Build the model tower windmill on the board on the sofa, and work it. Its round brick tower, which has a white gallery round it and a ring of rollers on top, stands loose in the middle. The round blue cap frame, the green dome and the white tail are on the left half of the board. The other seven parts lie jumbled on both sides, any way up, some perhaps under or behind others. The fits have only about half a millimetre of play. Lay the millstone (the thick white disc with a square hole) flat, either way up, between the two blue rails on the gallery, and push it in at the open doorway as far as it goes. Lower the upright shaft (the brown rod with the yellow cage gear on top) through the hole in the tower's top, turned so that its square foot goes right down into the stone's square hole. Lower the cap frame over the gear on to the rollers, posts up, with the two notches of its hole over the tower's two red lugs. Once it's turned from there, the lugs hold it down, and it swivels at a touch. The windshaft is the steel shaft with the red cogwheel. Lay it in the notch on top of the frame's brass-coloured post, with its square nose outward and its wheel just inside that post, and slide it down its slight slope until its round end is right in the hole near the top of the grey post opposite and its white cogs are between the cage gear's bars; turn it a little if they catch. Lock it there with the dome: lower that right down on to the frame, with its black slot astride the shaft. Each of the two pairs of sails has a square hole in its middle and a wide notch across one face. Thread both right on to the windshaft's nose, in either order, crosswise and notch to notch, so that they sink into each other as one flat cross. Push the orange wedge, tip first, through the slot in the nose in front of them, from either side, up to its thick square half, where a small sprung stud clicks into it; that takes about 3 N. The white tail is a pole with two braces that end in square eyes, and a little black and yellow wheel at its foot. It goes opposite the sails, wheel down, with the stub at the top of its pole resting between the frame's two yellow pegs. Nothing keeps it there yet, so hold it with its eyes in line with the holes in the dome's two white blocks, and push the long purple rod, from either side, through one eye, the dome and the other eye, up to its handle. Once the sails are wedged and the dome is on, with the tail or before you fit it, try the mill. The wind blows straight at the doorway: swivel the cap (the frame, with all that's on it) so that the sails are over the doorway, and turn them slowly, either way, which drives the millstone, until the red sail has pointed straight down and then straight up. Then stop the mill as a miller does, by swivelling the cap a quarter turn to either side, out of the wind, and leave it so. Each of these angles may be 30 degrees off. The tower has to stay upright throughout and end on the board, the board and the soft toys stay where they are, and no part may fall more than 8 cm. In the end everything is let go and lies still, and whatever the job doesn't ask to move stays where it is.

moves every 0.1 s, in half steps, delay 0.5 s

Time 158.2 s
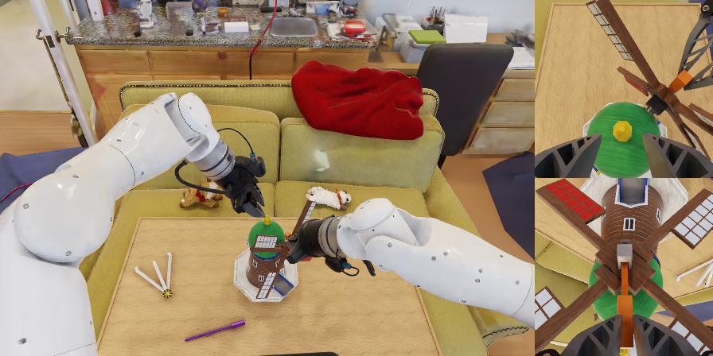C543 R514669380457574552429508430010e614616298 L499661394553585501501500400029e435586318

R510500506
R510500506
R514502508
R515502510
R514502508
R506502503e501486497
R504502500e501486497
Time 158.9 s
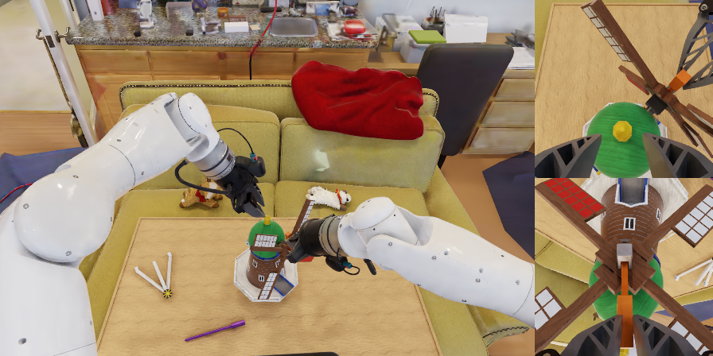C543 R515669380456574551430508429010e614616297 L499661394553585501501500400029e435586318

R504502500
hold
hold
hold
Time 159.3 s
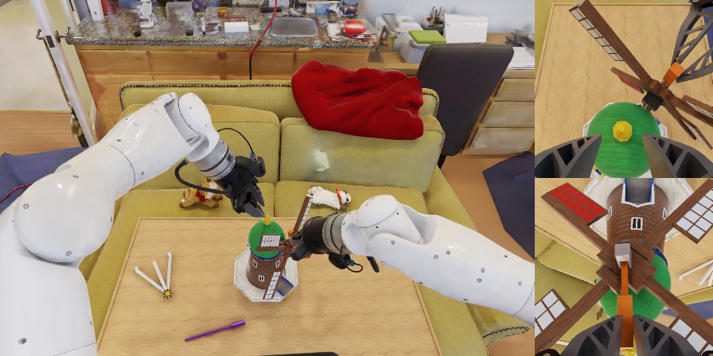C543 R516669382456574552430508429010e615616297 L499661394553585501501500400029e435586318

hold
hold
R506502503
R511500508
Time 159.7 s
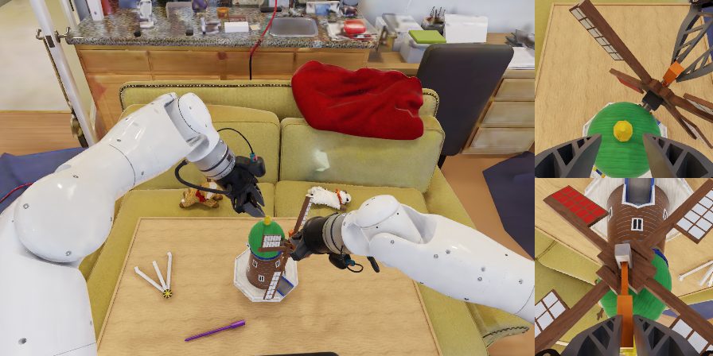C543 R516669382457574552430508430010e615614297 L499661394553585501501500400029e435586318

R509500509
R512500509
R515500510
R515500510
R511500508e501488497
R507500505e499488498
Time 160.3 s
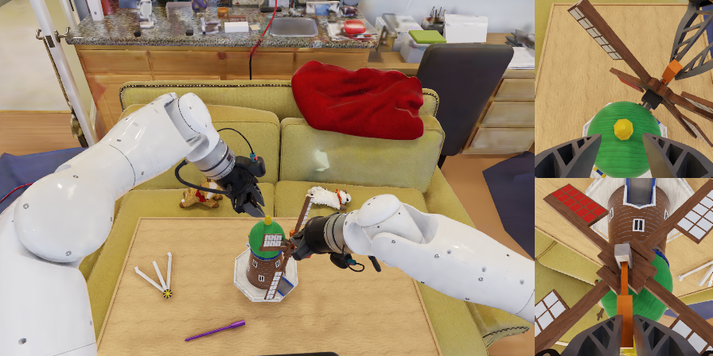C543 R517669382456574551430508429010e615614296 L499661394553585501501500400029e435586318

R507500505
R505500504
R505500504
R505500504
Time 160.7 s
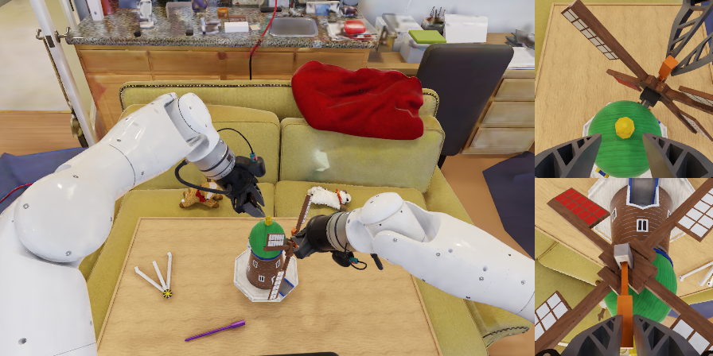C543 R518669383456574551430507429010e615614296 L499661394553585501501500400029e435586318

R502500503
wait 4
R498504497
R494508494502500499491
R493510492
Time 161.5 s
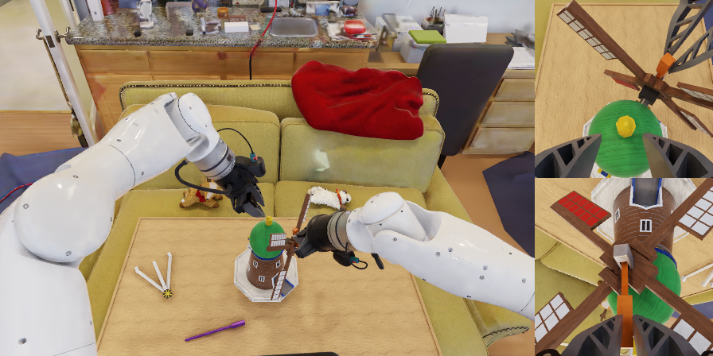C543 R519669383457574552430508429010e615613296 L499661394553585501501500400029e435586318

R491514489
R490518485
R489520483
R500500500500500500491
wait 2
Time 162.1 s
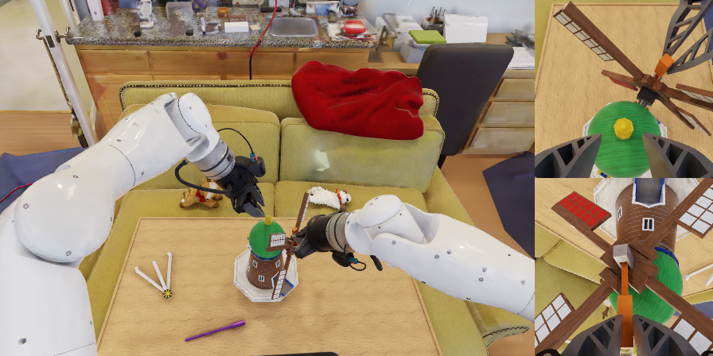C543 R519669384457573554429510430010e615613296 L499661394553585501501500400029e435586318

R498504497
R498502497
R498502497498488501491
R496502497495478503491
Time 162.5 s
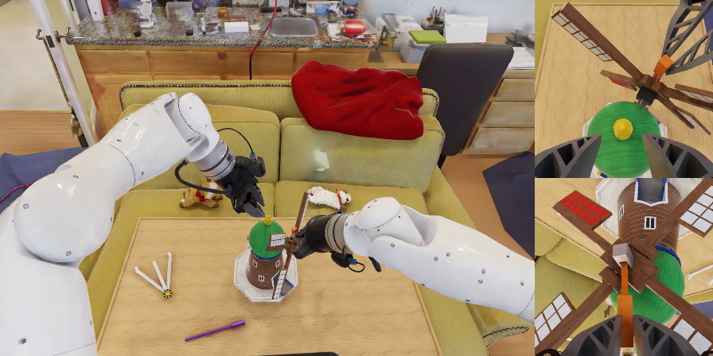C543 R518669384458572555429511431010e615613296 L499661394553585501501500400029e435586318

R500502500493474504491
R500502500493474504491
R500502500494474506491
R498502501496474505491
R498500501497486502491
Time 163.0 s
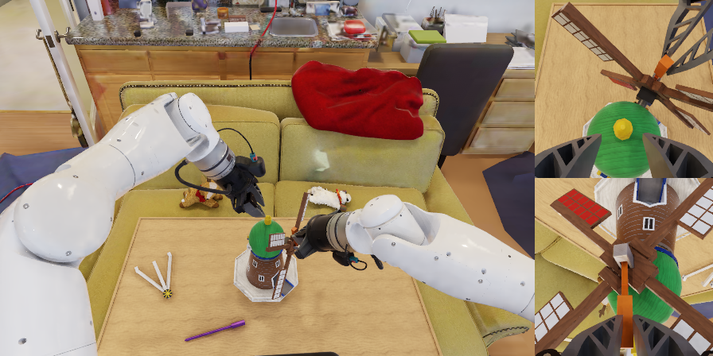C543 R518669384455573552433510427010e615613295 L499661394553585501501500400029e435586318

R497498502
R494496497
R494496497
R494496497
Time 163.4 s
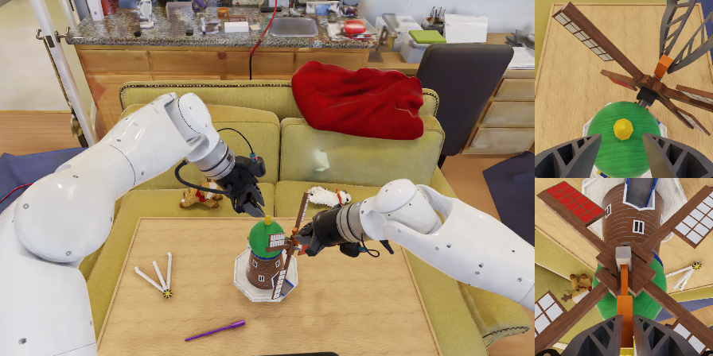C543 R519669384444573539448505415010e615613295 L499661394553585501501500400029e435586318

R493496495
R494496497
R495498498
R496498497
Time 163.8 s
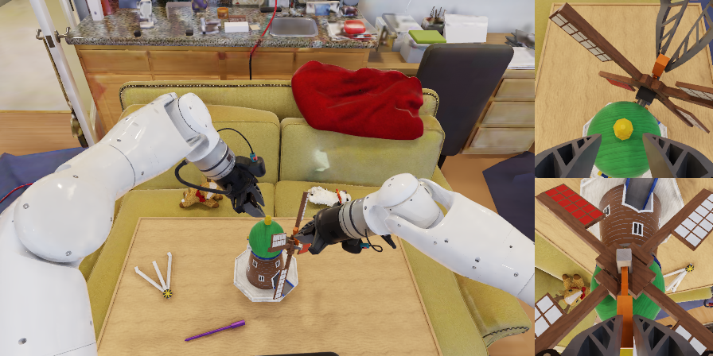C543 R519670384443574536450504413010e615612296 L499661394553585501501500400029e435586318

hold
hold
hold
hold
hold
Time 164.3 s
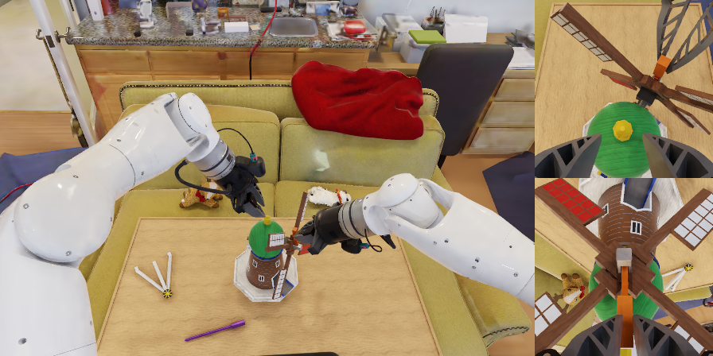C543 R519669384443574536451504413010e615612297 L499661394553585501501500400029e435586318

R500506500
R500512500502500499491
R500512500
R502514499
R503516501502500499491
R504514500
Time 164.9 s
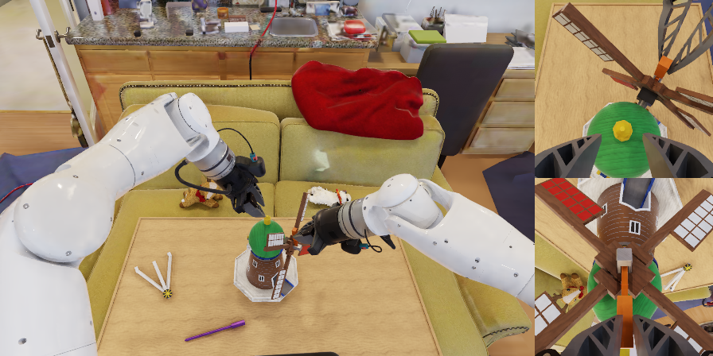C543 R518670384442574536451504413010e615612296 L499661394553585501501500400029e435586318

R503514498502500499491
R503518498
R503516498
R503516498
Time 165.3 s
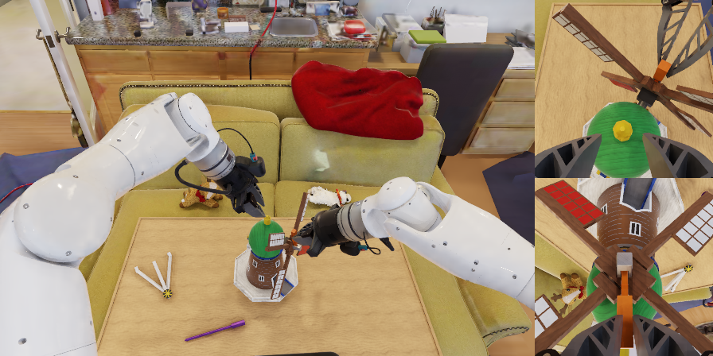C543 R518671384442573536451505413010e615613296 L499661394553585501501500400029e435586318

R505518497
R505516497
R507516496
R508518498
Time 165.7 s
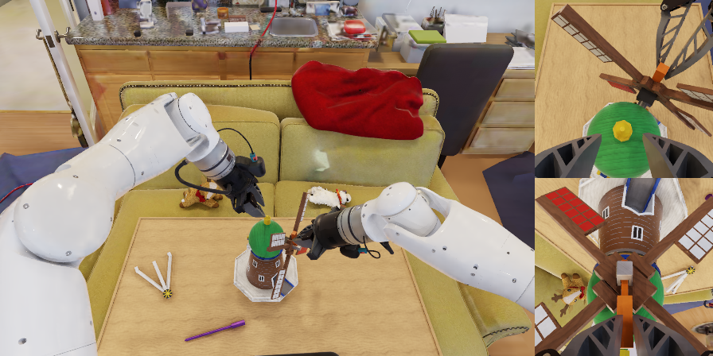C543 R519673384442573537451506413010e615614296 L499661394553585501501500400029e435586318

R508516498
R504510500
R504508500
R503508498
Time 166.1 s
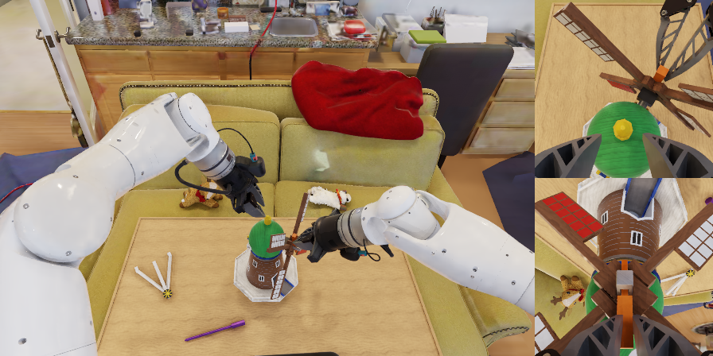C543 R519675384442573537451506413010e615614296 L499661394553585501501500400029e435586318

R503508498
R504508500
R504508500
R503508498
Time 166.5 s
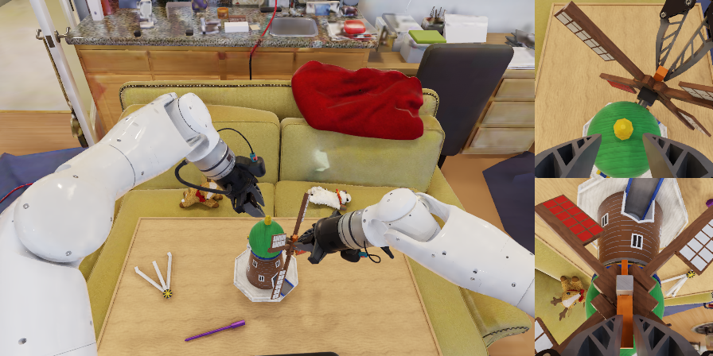C543 R519676384442572537451506413010e616614295 L499661394553585501501500400029e435586318

R502504499
R499502498
R499502498501500497514
R499502498501500497512
R499502498500500500509
R496494500
R497494502
R497494502
R510478492
R524462485
R532450484
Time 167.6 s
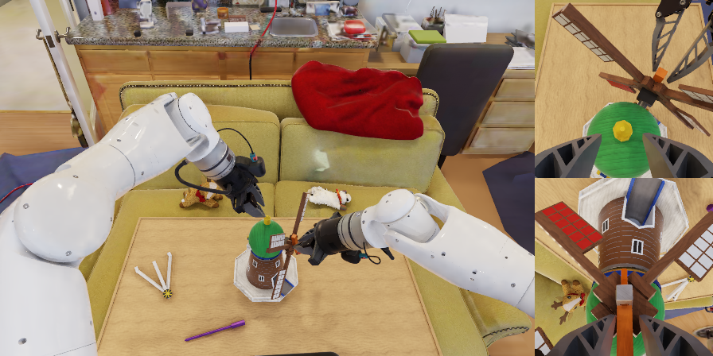C543 R520677383443573537451507413021e616614295 L499661394553585501501500400029e435586318

R531450485504500503500
R518468492
R507486501
R498496501
hold
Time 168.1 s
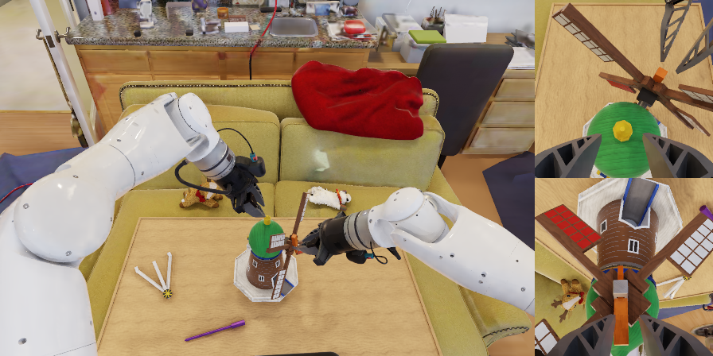C543 R523673381443573537451506413021e617614292 L499661394553585501501500400029e435586318

hold
hold
hold
hold
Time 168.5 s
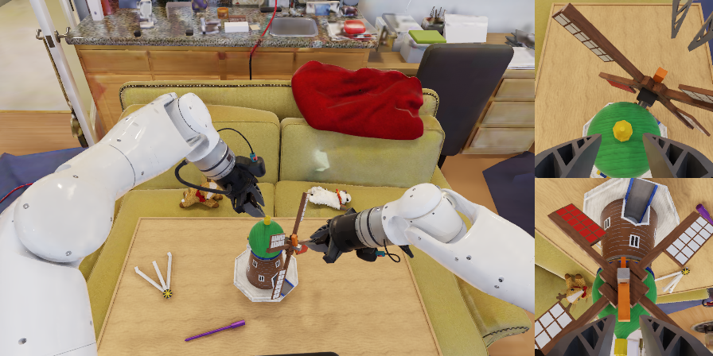C543 R526668379442572538451506413021e619614287 L499661394553585501501500400029e435586318

hold
R499484514505498513493
R498470529510498526493
R507472537509502532490
R503474535509502532494
R493484536508500527488
R485498531504500520492
R482504526503500517500
R487504521502500512500
R488512516498502505500
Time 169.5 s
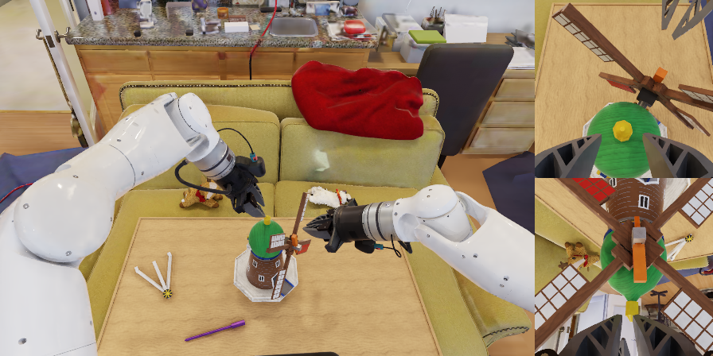C543 R524661385429557542452504412010e620615286 L499661394553585501501500400029e435586318

R487514510
R487512505
R490512506
R490510506
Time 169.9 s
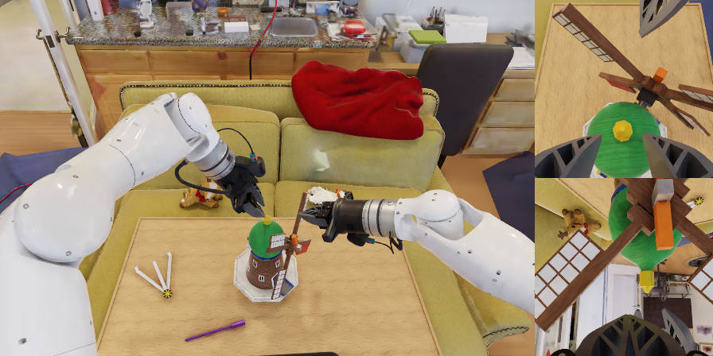C543 R521658391422544544452501412000e619617289 L499661394553585501501500400029e435586318

R490510506
R491510505
R497508502
R500506500
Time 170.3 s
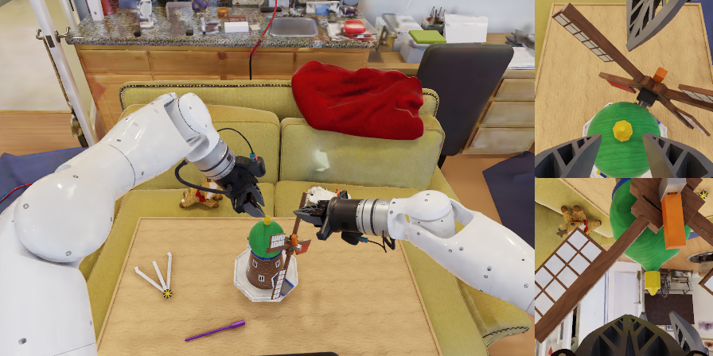C543 R518659393421543544451500413000e618617292 L499661394553585501501500400029e435586318

R503504501
R503504501
R502504499
R499504498
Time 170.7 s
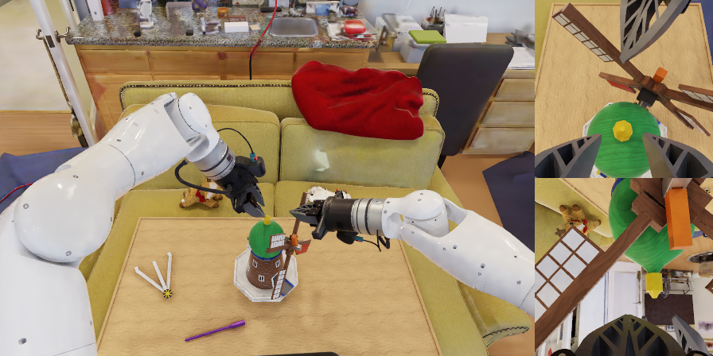C543 R516660395421543544451500413000e617617293 L499661394553585501501500400029e435586318

hold
hold
hold
R510508515
R519518530
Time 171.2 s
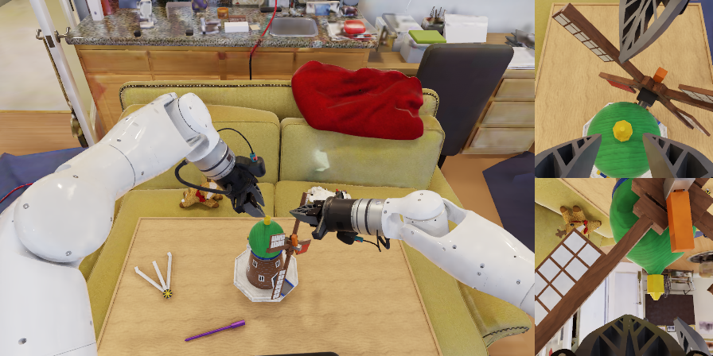C543 R517661395421543544451500413000e617617294 L499661394553585501501500400029e435586318

R528528537
R527532536
R525536532
R524540528
R522546522
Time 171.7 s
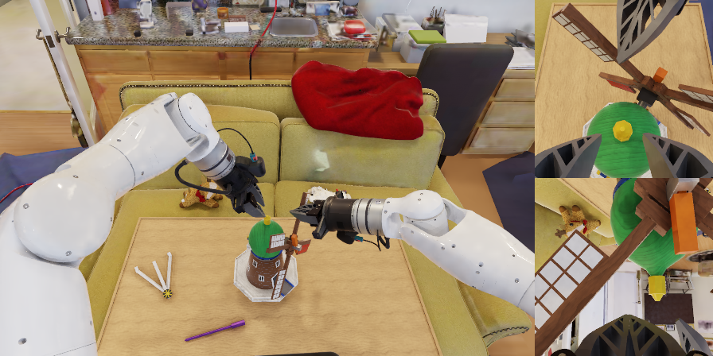C543 R517661396421542544451500413000e616617295 L499661394553585501501500400029e435586318

R521548521
R517550514
R517552509
R514554504
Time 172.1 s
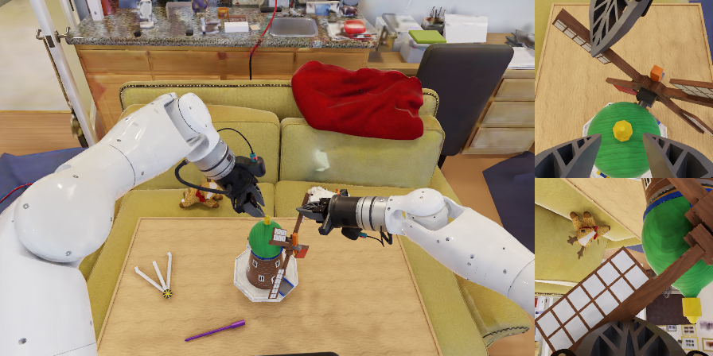C543 R522667403421542544451500413000e614619299 L499661394553585501501500400029e435586318

R512554500
R507554496
R504554491
R503554485
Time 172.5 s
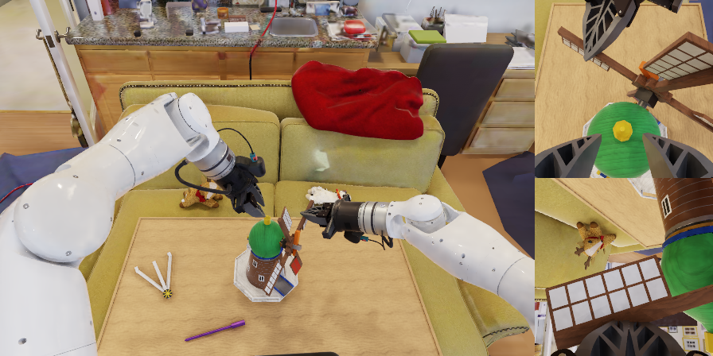C543 R525675406421542544451500413000e612621302 L499661394553585501501500400029e435586318

R501552481
R497550479
R493546474e502524492
R489542467e505522488
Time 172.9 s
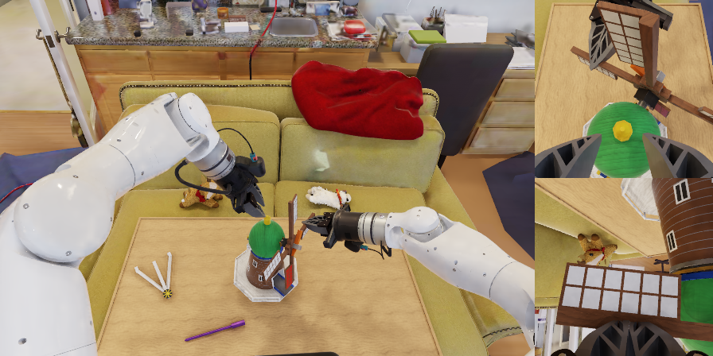C543 R527686406421542544451500413000e610624303 L499661394553585501501500400029e435586318

R489536467
R487532464
R487530459
R485526456
